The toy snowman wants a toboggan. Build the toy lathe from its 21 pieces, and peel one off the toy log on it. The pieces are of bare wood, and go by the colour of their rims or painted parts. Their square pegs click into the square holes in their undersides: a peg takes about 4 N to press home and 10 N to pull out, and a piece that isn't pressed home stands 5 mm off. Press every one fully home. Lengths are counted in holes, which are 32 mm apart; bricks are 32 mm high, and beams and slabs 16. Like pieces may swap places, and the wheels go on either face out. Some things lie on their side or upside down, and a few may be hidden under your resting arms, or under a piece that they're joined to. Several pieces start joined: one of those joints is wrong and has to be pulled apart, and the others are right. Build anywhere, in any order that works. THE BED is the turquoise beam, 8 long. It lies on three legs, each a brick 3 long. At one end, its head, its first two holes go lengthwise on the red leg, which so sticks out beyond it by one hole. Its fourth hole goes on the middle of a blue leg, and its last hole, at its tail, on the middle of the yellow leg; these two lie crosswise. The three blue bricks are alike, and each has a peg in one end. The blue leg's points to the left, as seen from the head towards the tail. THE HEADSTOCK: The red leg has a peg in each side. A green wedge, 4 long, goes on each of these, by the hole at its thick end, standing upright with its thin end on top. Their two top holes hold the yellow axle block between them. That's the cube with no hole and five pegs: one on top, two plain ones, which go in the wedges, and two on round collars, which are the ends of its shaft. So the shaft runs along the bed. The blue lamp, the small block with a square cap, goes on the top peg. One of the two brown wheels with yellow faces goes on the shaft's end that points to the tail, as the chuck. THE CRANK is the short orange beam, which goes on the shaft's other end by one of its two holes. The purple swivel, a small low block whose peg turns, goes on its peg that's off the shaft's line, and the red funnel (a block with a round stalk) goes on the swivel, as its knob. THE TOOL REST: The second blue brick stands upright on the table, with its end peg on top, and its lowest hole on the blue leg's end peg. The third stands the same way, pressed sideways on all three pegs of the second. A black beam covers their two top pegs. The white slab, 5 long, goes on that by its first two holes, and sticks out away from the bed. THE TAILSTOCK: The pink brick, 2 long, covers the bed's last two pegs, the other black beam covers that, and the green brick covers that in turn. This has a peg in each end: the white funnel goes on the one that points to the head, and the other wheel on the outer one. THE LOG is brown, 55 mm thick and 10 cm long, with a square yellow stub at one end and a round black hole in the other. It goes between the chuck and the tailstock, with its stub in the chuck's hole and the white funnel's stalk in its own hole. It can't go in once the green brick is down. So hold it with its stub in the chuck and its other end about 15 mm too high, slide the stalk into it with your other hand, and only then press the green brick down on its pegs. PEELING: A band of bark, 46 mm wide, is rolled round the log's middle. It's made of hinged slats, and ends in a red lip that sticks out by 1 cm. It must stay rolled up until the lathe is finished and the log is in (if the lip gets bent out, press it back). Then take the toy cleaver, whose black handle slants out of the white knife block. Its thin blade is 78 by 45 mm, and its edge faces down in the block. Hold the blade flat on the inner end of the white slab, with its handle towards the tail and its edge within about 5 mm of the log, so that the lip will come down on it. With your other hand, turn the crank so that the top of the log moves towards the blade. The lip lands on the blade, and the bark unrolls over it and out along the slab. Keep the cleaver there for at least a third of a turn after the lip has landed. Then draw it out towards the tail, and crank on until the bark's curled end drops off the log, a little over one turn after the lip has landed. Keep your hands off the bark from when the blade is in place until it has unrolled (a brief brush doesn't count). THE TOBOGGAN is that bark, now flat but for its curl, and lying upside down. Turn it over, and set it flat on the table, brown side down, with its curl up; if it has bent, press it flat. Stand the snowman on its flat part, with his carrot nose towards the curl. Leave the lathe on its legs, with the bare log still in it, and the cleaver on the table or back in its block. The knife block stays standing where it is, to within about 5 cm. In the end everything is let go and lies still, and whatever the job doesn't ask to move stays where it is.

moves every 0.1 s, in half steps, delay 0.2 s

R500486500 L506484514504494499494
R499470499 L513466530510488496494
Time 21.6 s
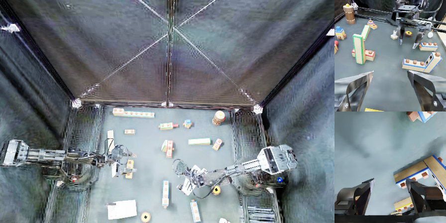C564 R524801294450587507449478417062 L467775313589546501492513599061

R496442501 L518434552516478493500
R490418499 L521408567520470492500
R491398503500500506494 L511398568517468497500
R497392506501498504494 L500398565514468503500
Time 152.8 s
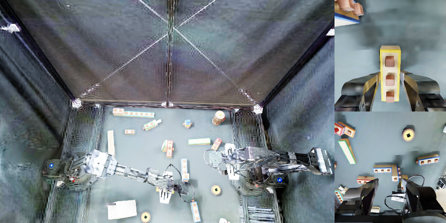C564 R566753304469595501496500400046 L504813286502600500514499599031

L491510503
L494510503
L493510501
L493510501
L491508503
L494508503
L493510501
L493510501
L493510501
L494510503
L494508503
L493510501
L494510503
L493510501
L493510501
L494508503
L492508500
L493510501
L493510501
L493510501
L493510501
L491510503501498504517
L493510501501498504517
L494508503500498503514
L494506503
L496506501
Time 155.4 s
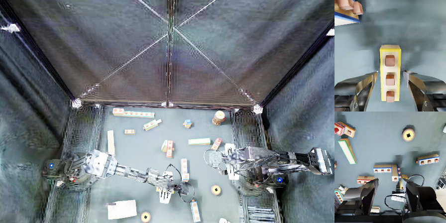C564 R566753304469595501496500400046 L503813286501600500514499599046

L496506501
L496506501
L494492503
L493478501
L494450503
L501424501
L510388499
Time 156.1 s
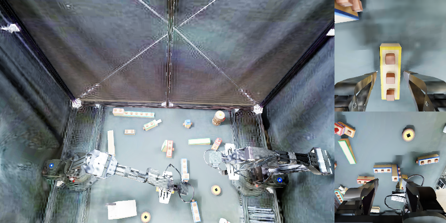C564 R566753304469595501496500400046 L502813286499600501514499599047

L513366499
L511346506
L506338511
L504360555494500494500
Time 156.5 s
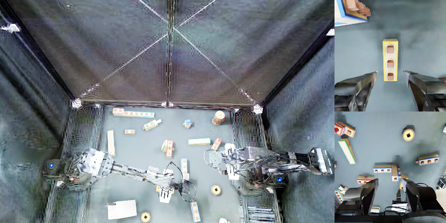C564 R566753304469595501496500400046 L503797286498600501514499599047

L501388598489500494500
L499430636484498493500
L498458654483496491500
L486476651483498489500
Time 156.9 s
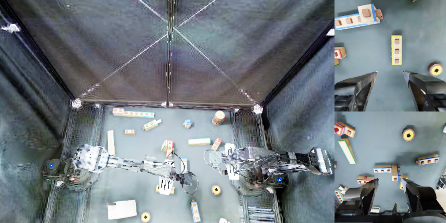C564 R566753304469595501496500400046 L503777296499600497516503599047

L476488644483498489500
L467490640483496486500
L461490640485496484500
L451488638487496482500
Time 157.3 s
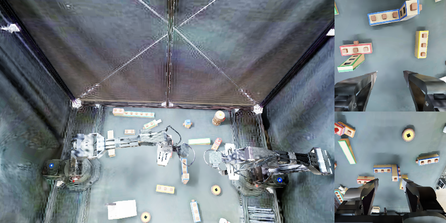C564 R566753304469595501496500400046 L501775322504599487517512598047

L445490635489494480500
L437490630490494479500
L431490627492492477500
L424488620495492475500
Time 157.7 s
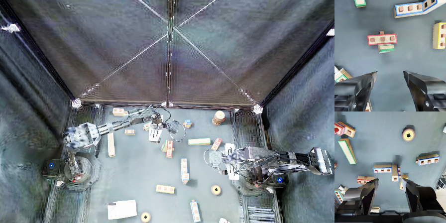C564 R566753304469595501496500400046 L493775347514597479518518597047

L419488617499490473500
L412488613502490473500
L407488608504488473500
L399488600507488473500
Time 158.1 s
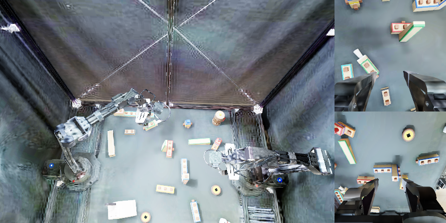C564 R566753304469595501496500400046 L480774370529593478517517597047

L395488595509486472500
L391498588511486475500
L388508583514484475500
L410548563513486479500
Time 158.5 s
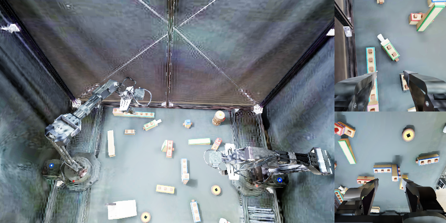C564 R566753304469595501496500400046 L462773389544589485514509599047

L430586549509488483500
L467616518501492490500
L490636499497494497500
L506610489494496500500
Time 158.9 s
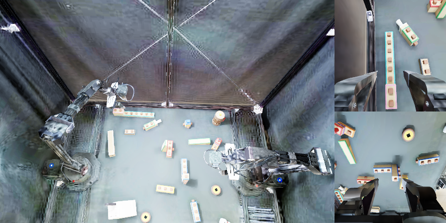C564 R566753304469595501496500400046 L446782401554584497509498600047

L513576487494498500500
L520548486493500499500
L518536487493500499500
L511524489493498499500
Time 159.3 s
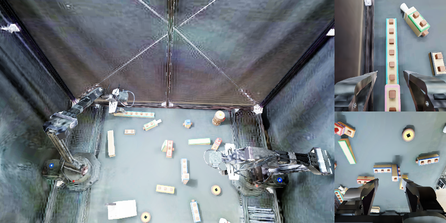C564 R566753304469595501496500400046 L446797401555584499507497600047

L506518489494498500500
L503514489
L504514487494500500500
L503514489493500499500
